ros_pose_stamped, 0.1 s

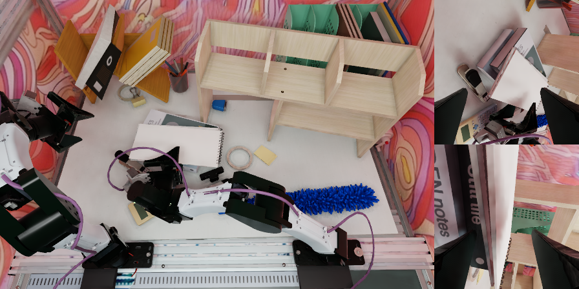R 286 147 90, 98 5 -20, 20 1 98, 71. L 332 414 207, 71 -27 -65, 40 -60 70, 93. Camera -112 14 849, 50 0 -86, -1 -100 -1
right_pose: {position: {x: 0.2858, y: 0.1467, z: 0.0902}, orientation: {x: 0.532, y: 0.561, z: 0.458, w: 0.439}}
right_gripper: {position: 0.0712}
left_pose: {position: {x: 0.3318, y: 0.4138, z: 0.2068}, orientation: {x: 0.839, y: 0.344, z: 0.306, w: 0.289}}
left_gripper: {position: 0.0934}

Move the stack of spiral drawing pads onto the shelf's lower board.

right_pose: {position: {x: 0.2868, y: 0.1475, z: 0.0918}, orientation: {x: 0.532, y: 0.556, z: 0.463, w: 0.439}}
right_gripper: {position: 0.0304}
left_pose: {position: {x: 0.3316, y: 0.4136, z: 0.2068}, orientation: {x: 0.839, y: 0.344, z: 0.306, w: 0.289}}
left_gripper: {position: 0.0523}
